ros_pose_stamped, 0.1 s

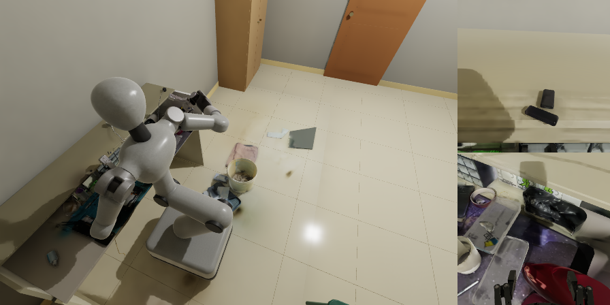R 257 -537 159, 71 38 -59, 48 -88 1, 69. L 465 6 68, 95 -6 -31, -4 -100 7, 31. Camera -610 515 1236, 24 -61 -75, -93 -36 0
right_pose: {position: {x: 0.2566, y: -0.5371, z: 0.1595}, orientation: {x: -0.863, y: -0.221, z: -0.442, w: 0.109}}
right_gripper: {position: 0.0694}
left_pose: {position: {x: 0.4651, y: 0.0064, z: 0.0684}, orientation: {x: 0.808, y: 0.004, z: 0.588, w: 0.039}}
left_gripper: {position: 0.0307}

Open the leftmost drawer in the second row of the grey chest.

left_pose: {position: {x: 0.4592, y: 0.0065, z: 0.0684}, orientation: {x: 0.808, y: 0.005, z: 0.587, w: 0.038}}
left_gripper: {position: 0.0221}
